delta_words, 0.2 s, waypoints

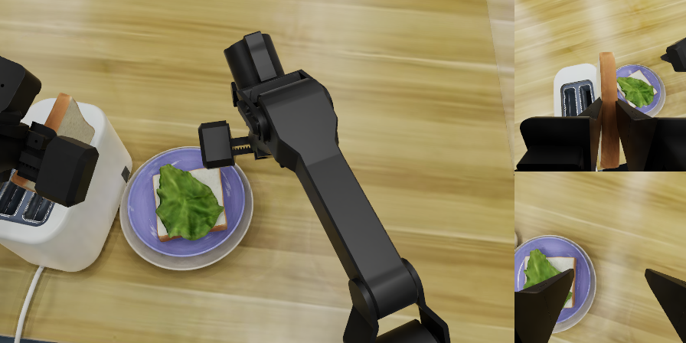R 10 591 340, -8 92 39, 99 2 17, 86. L -243 443 261, 14 82 55, 92 9 -38, 12. Camera 728, 0 89 45, 100 0 0

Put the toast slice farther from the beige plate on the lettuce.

R right 53 up 9 near 1 cw 6 open 1 L right 58 down 11 near 8 tipaway 10 cw 13 tipleft 7 close 1
